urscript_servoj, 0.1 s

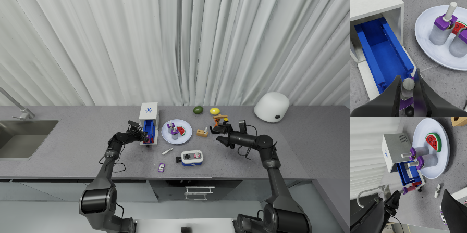R joints -12 78 -71 64 62 13, 356 -184 236, 58 70 -43, -30 -31 -90, 60. L joints 5 91 -75 -44 41 56, 440 227 136, 65 -36 -66, -48 -88 0, 13. Camera -64 31 822, 69 0 -73, -2 -100 -2
servoj([-0.2030, 1.3601, -1.2348, 1.1203, 1.0899, 0.2236]) # right
rq_move(100) # right
servoj([0.0817, 1.5946, -1.3092, -0.7633, 0.7122, 0.9715]) # left
rq_move(222) # left

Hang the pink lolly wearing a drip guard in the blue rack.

rq_move(99) # right
servoj([0.0699, 1.6492, -1.3165, -0.7704, 0.6606, 0.9720]) # left
rq_move(255) # left
